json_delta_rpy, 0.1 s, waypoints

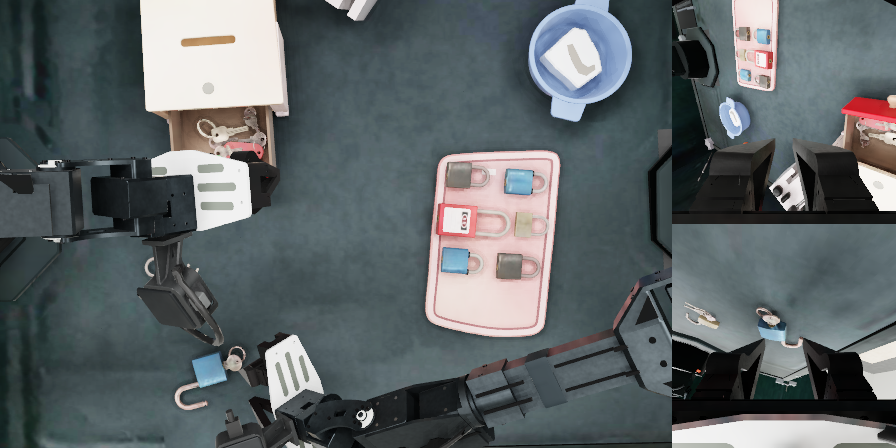R -208 120 48, 1 67 -74, -94 -24 -23, 38. L 27 85 208, 10 -62 -78, 1 79 -62, 16. Camera -2 16 869, -2 0 -100, -1 -100 0

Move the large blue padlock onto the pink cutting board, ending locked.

{"right": {"position": {"x": -11.6, "y": 6.8, "z": 22.3}, "rotation": {"roll": 2.6, "pitch": 1.4, "yaw": 0.7}, "grip": 0.70}, "left": {"position": {"x": -3.5, "y": -3.7, "z": 6.7}, "rotation": {"roll": -0.4, "pitch": 0.1, "yaw": -0.2}}}
